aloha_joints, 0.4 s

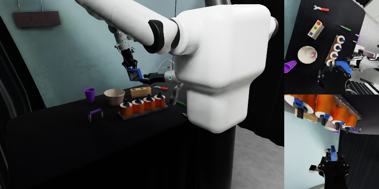R joints 35 34 -81 -124 -137 -21 63, 393 45 213, 89 40 -20, -44 87 -24, 37. L joints -120 18 127 -76 -85 51 -44, 473 68 227, -5 -28 -96, -90 -40 17, 10. Camera -438 532 525, 80 -46 -39, -50 -87 -1
[-2.099, 0.306, 2.220, -1.325, -1.490, 0.898, -0.773, 0.14, 0.605, 0.592, -1.420, -2.161, -2.397, -0.362, 1.098, 0.51]

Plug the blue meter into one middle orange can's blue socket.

[-2.099, 0.306, 2.220, -1.325, -1.490, 0.898, -0.772, 0.00, 0.664, 0.557, -1.447, -2.107, -2.354, -0.331, 1.110, 0.53]
